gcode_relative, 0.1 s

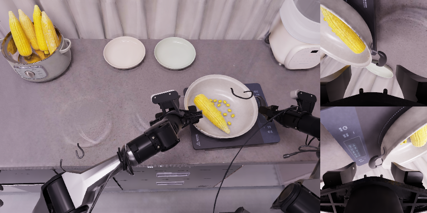R 349 -429 147, 66 27 -70, 2 93 38, 80. L 332 -99 182, 62 -29 -72, -1 92 -38, 79. Camera -2 -5 847, 48 -4 -88, -4 -100 2

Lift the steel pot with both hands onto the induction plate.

T1 G91 G1 X0.3 Y0.3 Z-0.2 A0.0 B0.0 C0.0 S80.4
T2 G91 G1 X-2.2 Y0.9 Z1.1 A0.1 B0.0 C0.0 S80.0
